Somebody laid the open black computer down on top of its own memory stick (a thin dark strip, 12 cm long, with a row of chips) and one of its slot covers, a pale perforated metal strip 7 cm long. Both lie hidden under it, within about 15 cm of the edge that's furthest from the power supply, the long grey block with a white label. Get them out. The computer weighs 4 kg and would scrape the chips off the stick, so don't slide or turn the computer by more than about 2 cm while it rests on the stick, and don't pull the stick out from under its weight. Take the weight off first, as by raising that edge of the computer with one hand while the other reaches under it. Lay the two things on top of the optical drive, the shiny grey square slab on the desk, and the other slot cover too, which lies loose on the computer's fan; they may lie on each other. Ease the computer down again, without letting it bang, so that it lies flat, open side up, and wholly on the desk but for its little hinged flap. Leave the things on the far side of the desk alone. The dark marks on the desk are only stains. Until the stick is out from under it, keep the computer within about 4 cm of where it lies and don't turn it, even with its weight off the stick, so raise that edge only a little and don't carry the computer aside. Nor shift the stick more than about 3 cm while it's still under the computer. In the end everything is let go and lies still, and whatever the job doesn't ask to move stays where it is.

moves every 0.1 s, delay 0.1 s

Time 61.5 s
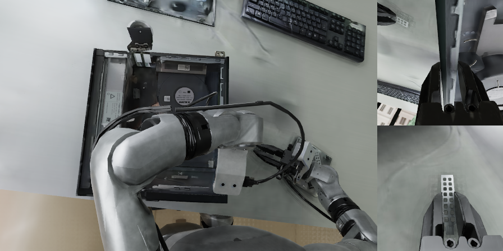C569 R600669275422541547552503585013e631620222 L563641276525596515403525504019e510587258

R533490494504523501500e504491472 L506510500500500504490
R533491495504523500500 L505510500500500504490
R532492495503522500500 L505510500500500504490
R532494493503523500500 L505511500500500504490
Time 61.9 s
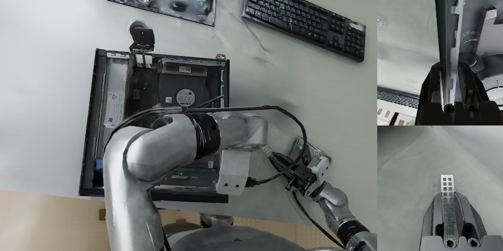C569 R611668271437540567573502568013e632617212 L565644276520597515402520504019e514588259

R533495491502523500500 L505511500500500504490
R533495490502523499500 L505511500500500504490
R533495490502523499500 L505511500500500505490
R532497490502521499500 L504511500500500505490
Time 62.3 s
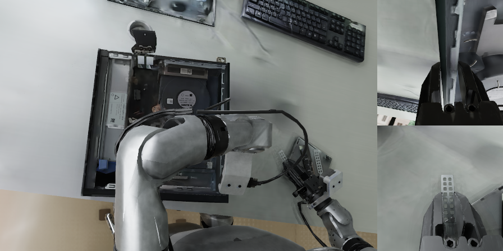C569 R622667267458539582589501546013e632614206 L566647276515598515401515504019e518590259

R532499489501520499500 L504510500501500504490
R527505491501514499500 L504510500501500504490
R523510491500508499500 L504511500500500505490
R516508493500503499500 L504512500500501505490
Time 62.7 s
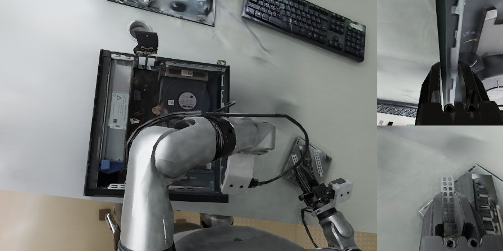C569 R630667264474537589596501527013e631614203 L568651276510598515401510504019e522591260

R510504494 L503511500500501505490
R506501496 L503510500501500504490
R505501497 L503510500501500504490
R505501497 L502509500501500504490
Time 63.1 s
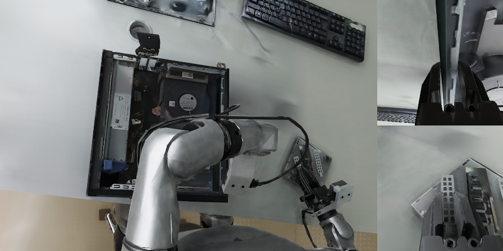C569 R632669264475537589596501527013e631616202 L569655276505599515400505504019e526594260

R505501497 L502509500500501504490
R503500498 L502507500500501503490
R502501498 L501506500500501503490
L499505499
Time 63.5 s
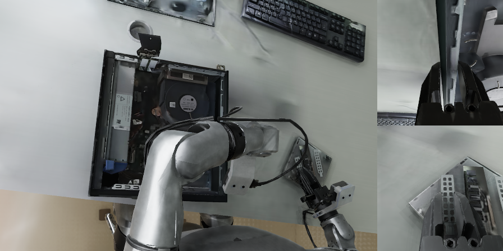C569 R633669263476538589597500526013e631616202 L569657276502599515400502504019e528595260

L498505498
L497506497
L496508497
L496507497
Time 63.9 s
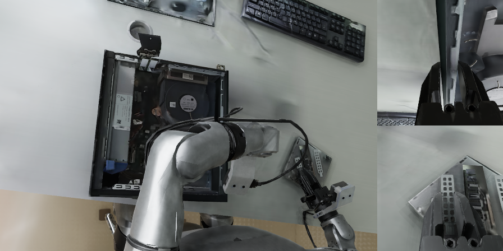C569 R633669263476538589597500526013e631616202 L570657276502599516400502504019e528596260

L496507497
L496507496
L496507497
L496507497
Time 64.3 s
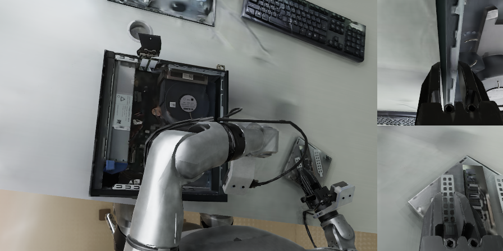C569 R633669263476538589597500526013e631616202 L570657276503599516400502503019e528595260

L496507497
L496507497
L496507497
R500500500500500500517 L496507497499501502524
R500500500500500500517 L496507497499501502524
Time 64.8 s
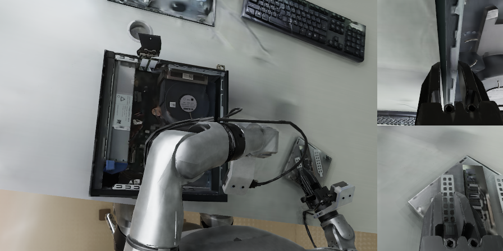C569 R633669263476538589597500526016e631616202 L569657276503599517400502503021e528595260

R500500500499500500512 L498506495498501502518
L500505492498502502500
L501504494
L500502496
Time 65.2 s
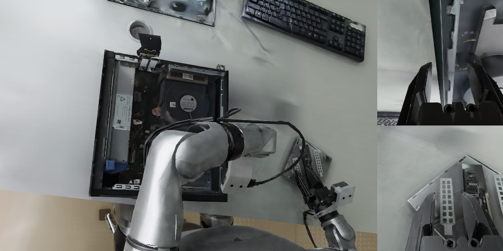C569 R634669263476538589597500526030e631616202 L569658276501599517400501503041e528596260

L501501498
hold
hold
R500492498 L500492500
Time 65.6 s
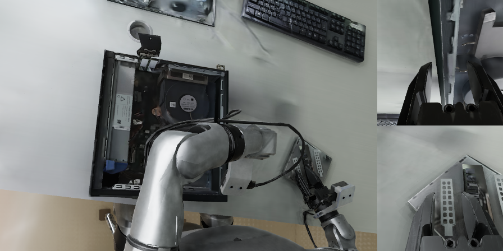C569 R633669263476539589597500526030e631615202 L569659276501599516400500504041e528596260

R501484496 L500483500
R501473495 L502471499
R500465496 L503463499
R500465497503501501500 L503464498
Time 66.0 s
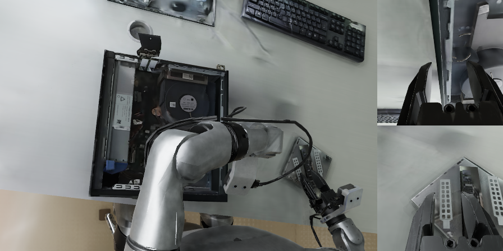C569 R634664260476541588597500526030e632609202 L568652276500598518400499504041e528593259

R499468499504501501500 L502468499
R499480501504501501500 L502480499
R499489503503500501500 L502490500
R500496502 L501496500
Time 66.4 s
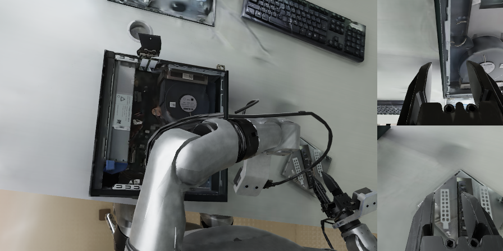C569 R634655259477539589597500526030e633600203 L569644276500599517400499504041e527588258

L501497500
L501497500
L501497500
L501498500
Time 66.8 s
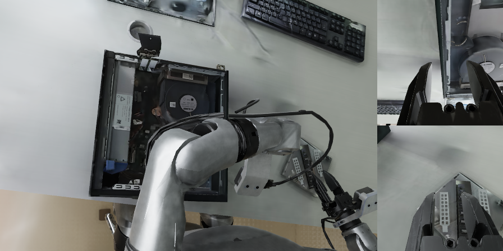C569 R634654259476538589597500525030e633600203 L569643276500599517400499504041e527588258

hold
hold
hold
hold
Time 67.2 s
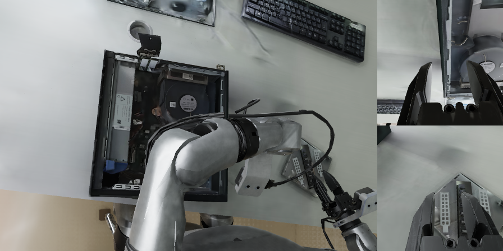C569 R634654259476538589597500526030e633600203 L569643276500599517400500504041e527588258

hold
hold
hold
hold
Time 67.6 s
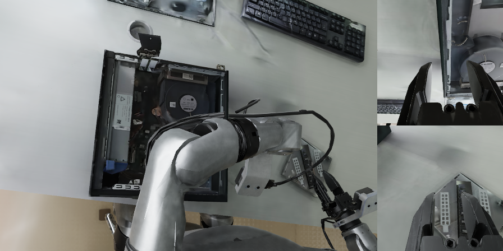C569 R634654259476538589597500526030e633600203 L569643276500599517400500504041e527588258

hold
hold
hold
hold
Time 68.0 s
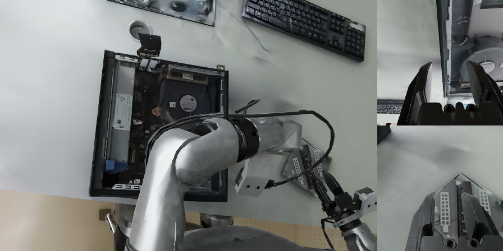C569 R634654259476538589597500526030e633600202 L569643276500599517400500504041e527588258

done
